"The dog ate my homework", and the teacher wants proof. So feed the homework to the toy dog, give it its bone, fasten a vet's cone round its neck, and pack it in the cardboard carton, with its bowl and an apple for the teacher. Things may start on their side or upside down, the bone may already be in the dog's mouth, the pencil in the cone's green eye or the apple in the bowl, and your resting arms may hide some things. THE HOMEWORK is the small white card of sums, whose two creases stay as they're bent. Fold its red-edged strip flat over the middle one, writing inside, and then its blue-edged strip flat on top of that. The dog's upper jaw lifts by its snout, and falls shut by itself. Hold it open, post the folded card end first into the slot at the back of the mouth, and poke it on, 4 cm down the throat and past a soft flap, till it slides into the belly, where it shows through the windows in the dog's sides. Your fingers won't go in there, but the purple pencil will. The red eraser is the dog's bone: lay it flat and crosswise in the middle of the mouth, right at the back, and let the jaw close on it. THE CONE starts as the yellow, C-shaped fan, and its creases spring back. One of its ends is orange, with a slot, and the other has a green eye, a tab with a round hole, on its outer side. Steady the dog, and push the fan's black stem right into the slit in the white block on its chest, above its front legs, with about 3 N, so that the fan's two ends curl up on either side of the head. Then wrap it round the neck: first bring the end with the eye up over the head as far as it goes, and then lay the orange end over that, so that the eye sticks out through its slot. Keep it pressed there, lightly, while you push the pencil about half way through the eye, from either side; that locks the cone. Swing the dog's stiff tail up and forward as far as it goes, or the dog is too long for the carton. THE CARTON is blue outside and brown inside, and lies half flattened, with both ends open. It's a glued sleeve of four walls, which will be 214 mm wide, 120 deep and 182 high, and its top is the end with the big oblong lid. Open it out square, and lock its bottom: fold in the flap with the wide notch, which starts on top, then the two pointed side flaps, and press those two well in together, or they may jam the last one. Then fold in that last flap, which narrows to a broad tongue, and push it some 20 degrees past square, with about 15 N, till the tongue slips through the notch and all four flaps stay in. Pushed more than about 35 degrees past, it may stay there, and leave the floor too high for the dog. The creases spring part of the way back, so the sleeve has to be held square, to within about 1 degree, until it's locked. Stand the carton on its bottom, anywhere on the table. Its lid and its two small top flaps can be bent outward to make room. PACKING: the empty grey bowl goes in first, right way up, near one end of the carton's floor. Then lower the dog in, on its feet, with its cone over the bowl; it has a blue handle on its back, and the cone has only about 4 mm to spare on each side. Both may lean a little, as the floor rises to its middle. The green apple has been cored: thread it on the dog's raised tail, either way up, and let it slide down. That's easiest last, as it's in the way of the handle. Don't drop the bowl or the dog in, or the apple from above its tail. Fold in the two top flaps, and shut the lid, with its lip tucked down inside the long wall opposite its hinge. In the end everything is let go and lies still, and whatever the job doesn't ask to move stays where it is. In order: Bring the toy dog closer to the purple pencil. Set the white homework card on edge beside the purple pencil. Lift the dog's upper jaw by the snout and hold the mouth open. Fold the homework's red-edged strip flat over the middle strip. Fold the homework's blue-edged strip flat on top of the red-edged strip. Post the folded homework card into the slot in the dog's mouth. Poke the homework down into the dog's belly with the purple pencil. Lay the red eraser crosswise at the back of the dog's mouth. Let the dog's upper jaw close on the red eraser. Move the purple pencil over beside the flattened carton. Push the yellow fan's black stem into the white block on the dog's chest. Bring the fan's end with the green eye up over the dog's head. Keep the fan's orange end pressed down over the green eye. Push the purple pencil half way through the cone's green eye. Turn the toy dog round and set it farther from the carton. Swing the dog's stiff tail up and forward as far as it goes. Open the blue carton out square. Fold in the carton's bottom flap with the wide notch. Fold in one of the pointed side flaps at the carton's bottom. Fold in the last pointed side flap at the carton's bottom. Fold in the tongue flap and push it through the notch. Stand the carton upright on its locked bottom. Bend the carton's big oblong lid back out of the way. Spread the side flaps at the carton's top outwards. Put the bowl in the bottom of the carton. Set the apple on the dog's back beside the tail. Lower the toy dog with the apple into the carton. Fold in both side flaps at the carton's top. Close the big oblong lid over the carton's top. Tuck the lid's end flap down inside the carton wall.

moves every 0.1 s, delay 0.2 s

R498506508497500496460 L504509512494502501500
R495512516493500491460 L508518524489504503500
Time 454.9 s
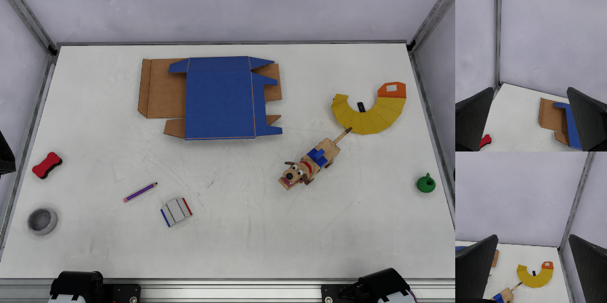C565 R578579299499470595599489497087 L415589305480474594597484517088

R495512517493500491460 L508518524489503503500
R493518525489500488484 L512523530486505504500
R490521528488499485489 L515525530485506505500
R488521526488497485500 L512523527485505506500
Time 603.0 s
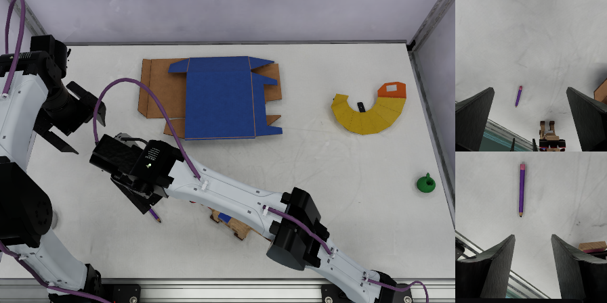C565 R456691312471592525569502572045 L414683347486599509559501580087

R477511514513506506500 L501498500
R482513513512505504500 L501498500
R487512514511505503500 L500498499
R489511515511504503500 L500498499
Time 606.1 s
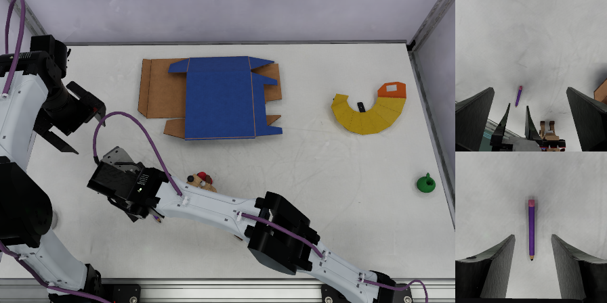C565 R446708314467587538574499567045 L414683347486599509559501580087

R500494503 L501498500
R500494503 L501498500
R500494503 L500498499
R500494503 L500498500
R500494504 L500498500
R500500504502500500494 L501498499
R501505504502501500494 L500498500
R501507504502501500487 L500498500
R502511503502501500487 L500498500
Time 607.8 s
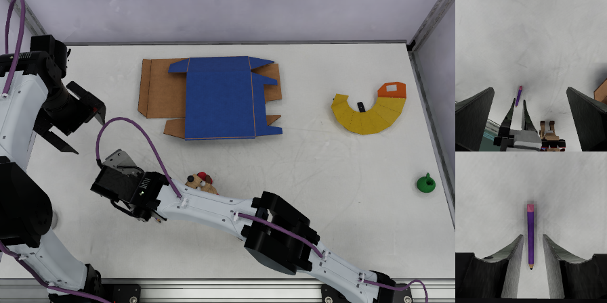C565 R446712315467586539575499566024 L414683347486599509559501580087

R504508502 L501498500
R504508502 L500498500
R504508502 L500498499
R504507502 L501498500
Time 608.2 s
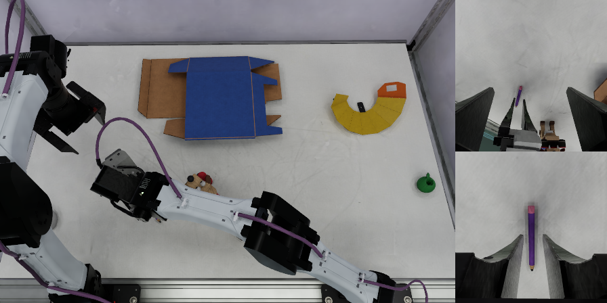C565 R446712315466586539575499566024 L414683347486599509559501580087

R504507502 L501498499
R504507502 L500498499
R504507502 L500498500
R504507502
R504507502 L501498499
R504507502 L501498499
R504507502 L500498500
R504507502 L500498500
R503506502 L501498499
R502505503 L501498500
R502504503 L501498499
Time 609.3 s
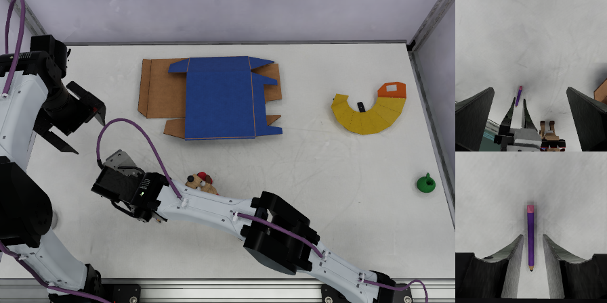C565 R446713315467586539575499566024 L414683347486599509559501580087

R502504503
R502504503 L500498500
R502504503
R502504503
R502504502 L500498500
R502503502 L501498499
R501501502
R501501502
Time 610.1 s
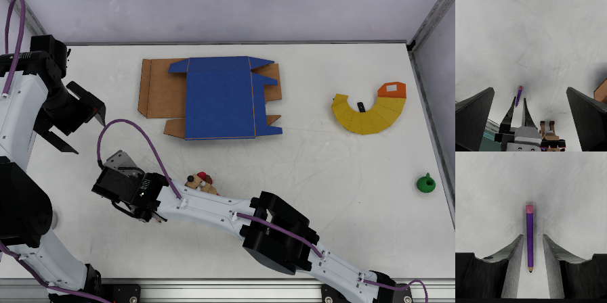C565 R446714315467586539575498566024 L414683347486599509559501580087

R501501502
R501501502
R501501502
R501501502
R501501502
R501501501
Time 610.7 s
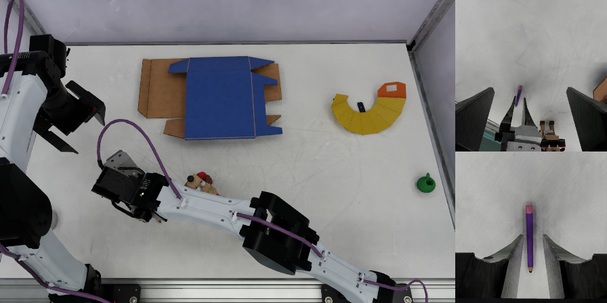C565 R446714315468586540575498566024 L414682347486599510559500580087

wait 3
R501500501500500500476
R501500501500500500476
R501500501500500500485
R502502500
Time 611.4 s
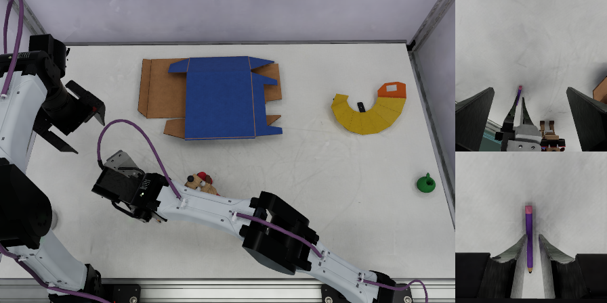C565 R446714315467586540575498566007 L414682347486599510559500580087

R502502500
R502502500
R502502500
R502502500
R502502500
R502502500
R502502500
R502502500
R502502500
R502502500
R502501500
R502501500
R502501499
R502501499
R501501499
R502501499
R502501499
R502501499
R502501499
R502501499500500499522
R502501500500500499522
R502502500500500499519
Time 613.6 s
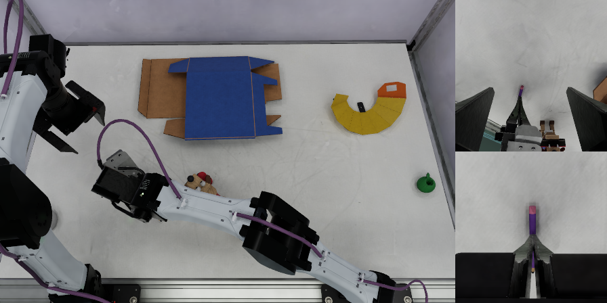C565 R446714315467585540575498566001 L414682347486599510559500581087

hold
R500498500
R500498501
R500498501
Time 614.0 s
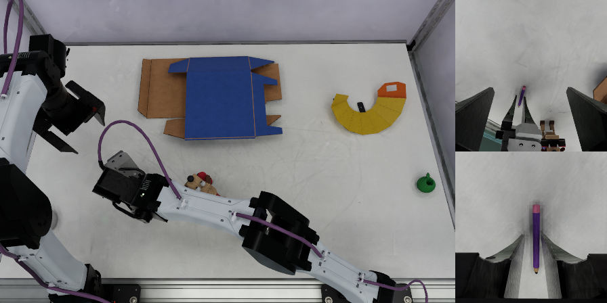C565 R447715315468586540575498566021 L414682347486599510559500581087

R499498503
R499501504
R499501503
R498501502
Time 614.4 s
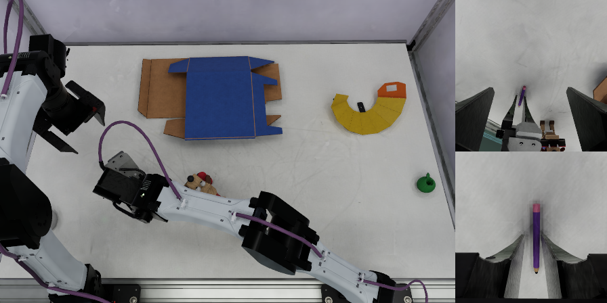C565 R447715315468586540575497566021 L414682347486599510559500581087

R498499502
R497498502
R497498502
R497499502
R498499502
R497498502
R497498502
R498498502
R498499502
R498498502
R498498502
R498499502
R498499502
R498499502
R498499502
R498499502
R498498502
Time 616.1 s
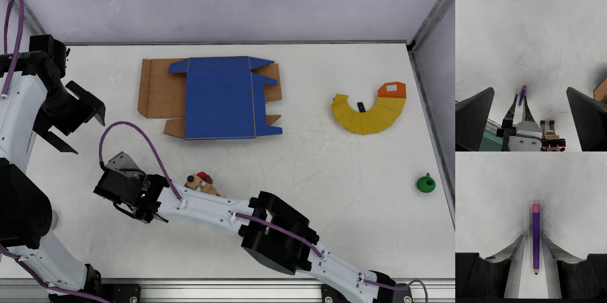C565 R447716315468586540575497566021 L414682347486599510559500581087

R498498502
R498499502
R498498502
R498499502
R498499502
R498499502
R498499501500501501478
R498499501500501501478
R499499501500501500487
R499499501500500500494
R499498501500500500494
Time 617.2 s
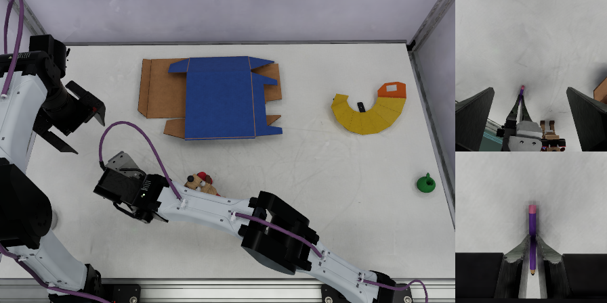C565 R447716315468586540575498566007 L414682347486599510559500581087

R499498501500500500494
R499498501
R499498501
R499498501
R499499501
R499498501
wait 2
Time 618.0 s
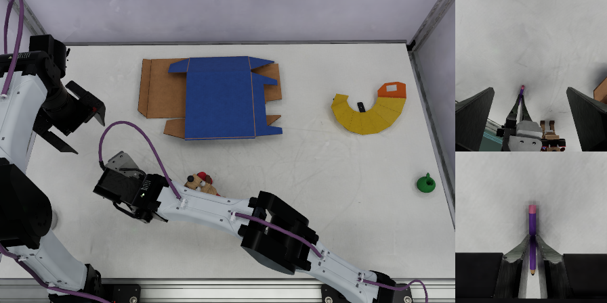C565 R447716315468586540575498566007 L414682347486599510559500581087

R500484500 L500500501500500500494
R500470499 L500500501500500500494
R502456499500501501494 L500500501500500500488
R505446498501502502494 L499500501500500500488
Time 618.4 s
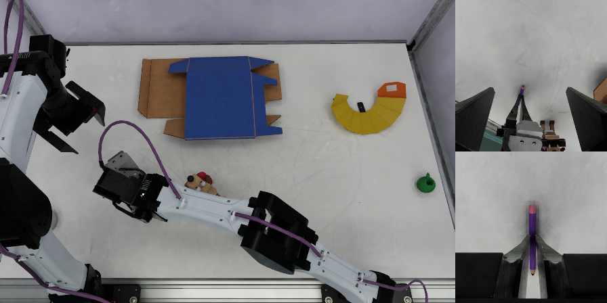C565 R447715315468586540575497566007 L414682347486599510559500581084

R508448497500503501494 L499500501500500500488
R513443498500505502494 L500500501500500500488
R513433499501507504494 L500500501500500500488
R515430500501508505494 L500500501500500500488
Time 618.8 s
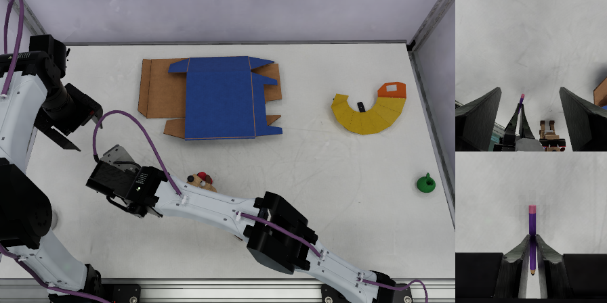C565 R447705316470587540576497565007 L414682347486599510559500581067

R513438500502507505494 L500500501500500500488
R516435500502508506494 L500500501500500500488
R519433500502510506494 L500500501500500500488
R518437500501510506494 L500500500500500500488
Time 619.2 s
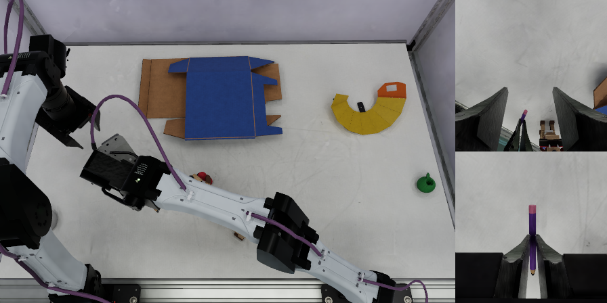C565 R449696316471586541579497562007 L414682347486599510559500581052

R522436502502513507494 L500500500500500500491
R528443502501515506494 L500500501500500500495
R537453502499518503494
R541453504499521504494
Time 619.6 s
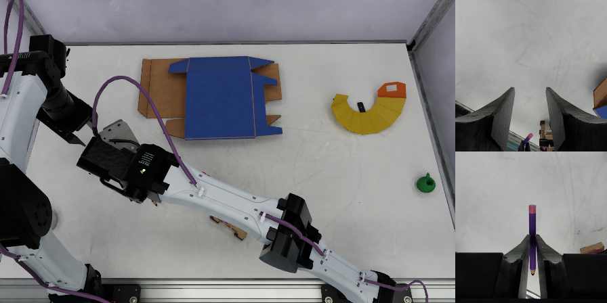C565 R452684318471585544584500555007 L414682347486599510559500581038

R546455507499525504494
R550457508499528504494
R553466508499530502494
R555475507498531501494
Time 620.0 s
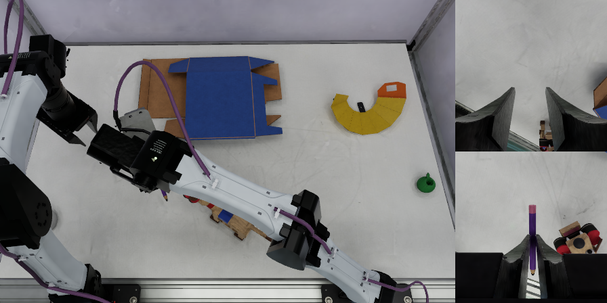C565 R463676321481586547593501536007 L414682347486599510559500581037

R555484506498532501494
R555487506498532501494
R554487507500532503494
R552486508501532505494
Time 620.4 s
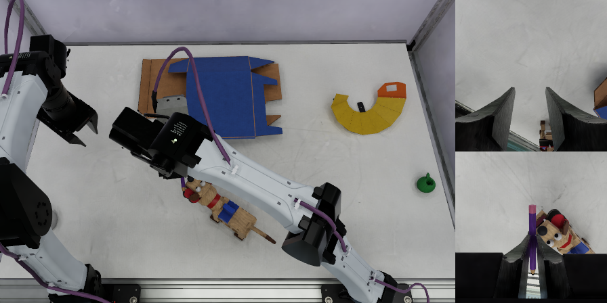C565 R476675324495588547599500511007 L414683347486599509559501581037

R551489507502531505494 L514495501
R547490508503530505494 L529491500500500499500
R534489506504523505494 L529490501
R529491505504520505494 L536490499501500498500
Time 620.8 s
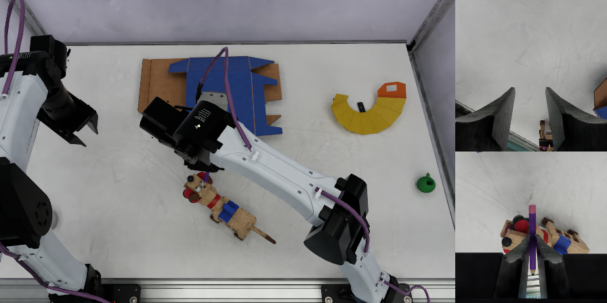C565 R491676327509589544598498482007 L415682347486599509559501581037

R527493504504519504494 L536492497
R530494504503519504494 L540493494500498498500
R523491503504515504494 L533492496
R525491504504516504494 L534492495501498498500
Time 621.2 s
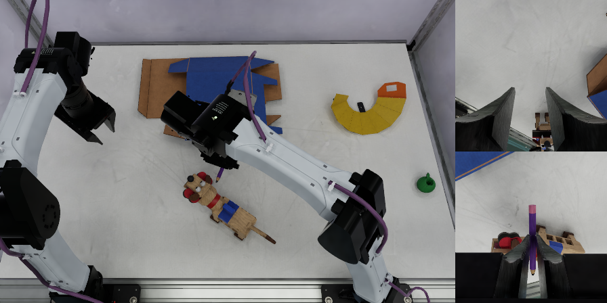C565 R500679329518590541592499461007 L428680346488599509561500579037

R526492504504516504494 L534492493500497498500
R530495504503518503494 L539492491500497497500
R524493502503515503494 L533492493500498498500
R525494504504516503494 L535494490500498498500
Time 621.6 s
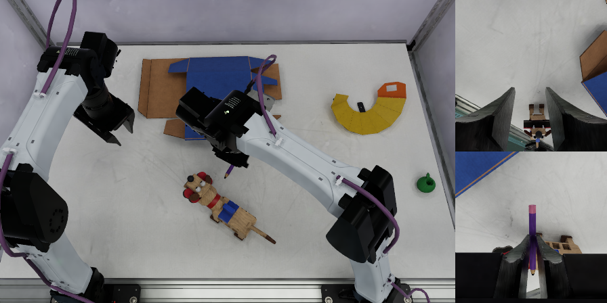C565 R506681332522590538586500450007 L438679345489599509561500579037

R526496503504516503494 L535495488499497497500
R530498502503518503494 L540496485499497497500
R524495501503514503494 L532496488499498497500
R525496503503515503494 L534496486499498497500
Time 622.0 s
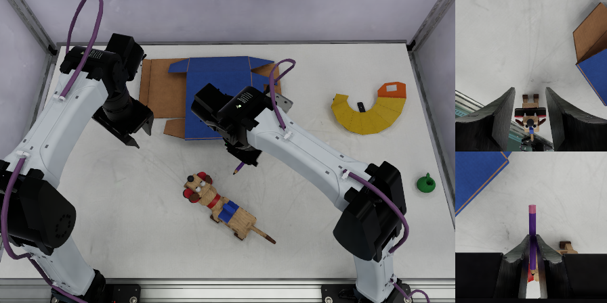C565 R514684334528590533577500436007 L450678342490599509561499579037

R525497502503516503494 L534496484499497497500
R528501502503518503494 L539497481499497497500
R522498500503514503494 L533497483499498498500
R523499501503515503494 L532498481499498498500
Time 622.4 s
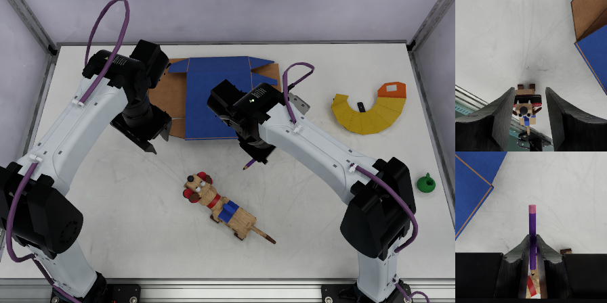C565 R520687336531590530568500427007 L459678338490599509562499579037

R523499501503515503494 L531498479499496497500
R527502501502517503494 L534499476498496497500
R521500499502514503494 L528499478498497498500
R522501500502515503494 L528500474497498498500
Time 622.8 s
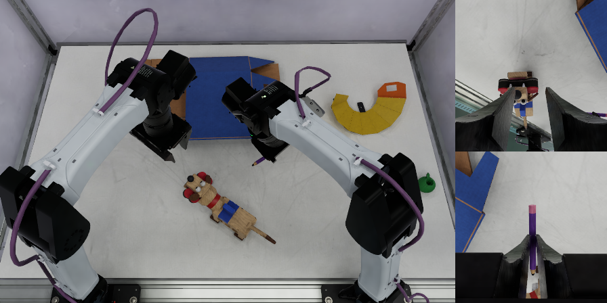C565 R527690338535590525557501418007 L470677333491599509562498579037

R522503499502516503494 L527501473497497498500
R524507499501517503494 L531502468497497498500
R519504497501514503494 L525502473497497499500
R521509499501516504494 L524504469497498499500
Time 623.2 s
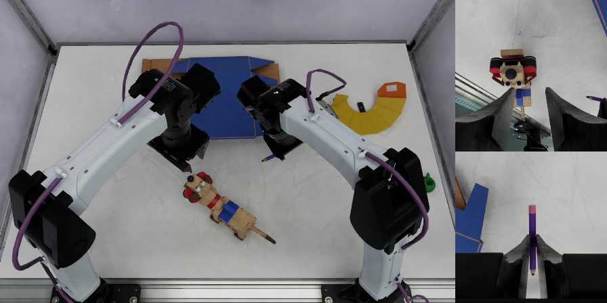C565 R534694340538590520545501410007 L480677327492599509562498578037

R522516499501517504494 L521506468496497500500
R522519498500517504494 L520507468496497500500
R519522499500515503494 L519509466496497500500
R515522500500513503494 L516510469496497500500
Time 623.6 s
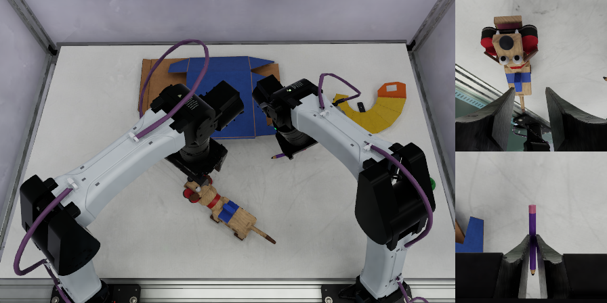C565 R542699342540590514530501405007 L489678319493599509562497578037

R510524498499510503494 L511510474496497500500
R505520495498507502494 L507506482497497500500
R502518494498505502494 L505508486497497499500
R500515494499504502494 L504510488498498499500
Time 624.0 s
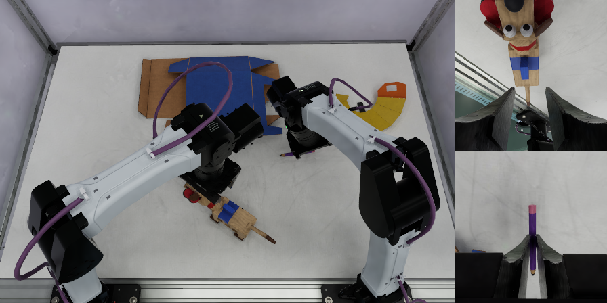C565 R548705344540591510519503402007 L494680310492599508562499578037

R501515492499504501494 L504512488
R501514491498503501494 L505510489
R500513491498502501494 L504508493
R500512492498502501494 L502508495
